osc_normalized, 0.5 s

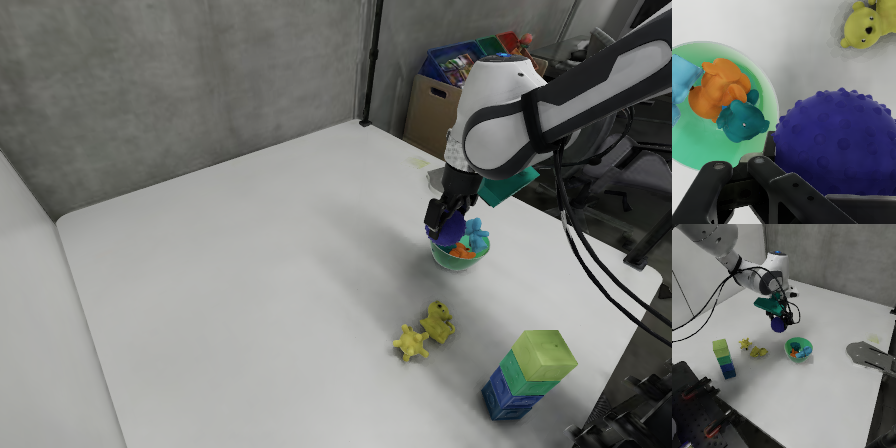R 621 71 183, -2 1 -100, -17 99 1, 78. Camera 281 543 655, 65 -38 -67, -47 -88 4

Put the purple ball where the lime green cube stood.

[0.102, 0.265, -0.227, -0.003, -0.004, 0.110, 0.14]
